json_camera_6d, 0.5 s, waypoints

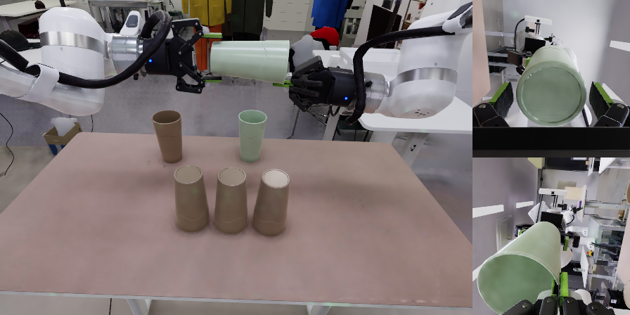R 96 -174 594, -99 -14 2, -10 74 66, 4. L -31 -217 573, 100 0 7, 4 -84 -54, 83. Camera 555, 3 -79 -61
{"right": {"position": [0.096, -0.174, 0.594], "rotation": [0.109, -0.653, 0.749, -0.095, 0.744, 0.662], "gripper": 0.004}, "left": {"position": [-0.031, -0.217, 0.573], "rotation": [-0.054, -0.545, 0.837, 0.037, -0.839, -0.543], "gripper": 0.083}}

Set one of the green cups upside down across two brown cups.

{"right": {"position": [0.096, -0.174, 0.594], "rotation": [0.109, -0.653, 0.749, -0.095, 0.744, 0.662], "gripper": 0.004}, "left": {"position": [-0.023, -0.216, 0.574], "rotation": [-0.060, -0.543, 0.838, 0.041, -0.840, -0.541], "gripper": 0.030}}
